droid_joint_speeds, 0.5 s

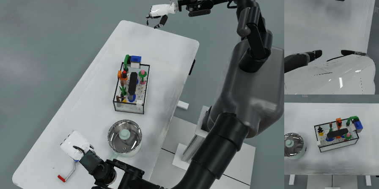R joints 66 -67 -2 80 -78 -13 9, 485 -347 203, 28 44 -85, 90 20 39, 36, tips -30 96 192, -31 165 205, -32 117 142, -51 122 141, -69 129 139. L joints -31 60 -58 -73 101 -15 -17, 474 389 202, 26 -34 -90, 92 -19 34, 28, tips 12 99 199, 12 158 209, 20 115 147, 38 118 146, 56 125 146. Camera 148 525 1002, 21 -46 -86, -91 -41 0

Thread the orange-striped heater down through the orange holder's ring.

done
